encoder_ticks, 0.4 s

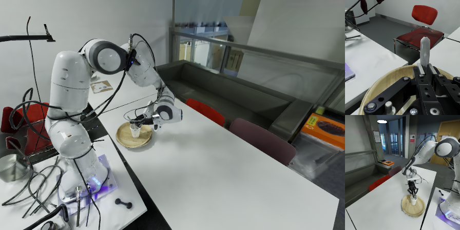R joints 9 25 -12 -128 43 83 15, 306 162 165, -69 67 -27, 70 71 -1, 10. Camera 98 -564 771, 47 63 -61, 81 -59 2
2154,2335,1914,592,2537,2995,2218,10

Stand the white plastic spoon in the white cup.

2153,2333,1915,590,2548,3000,2214,0
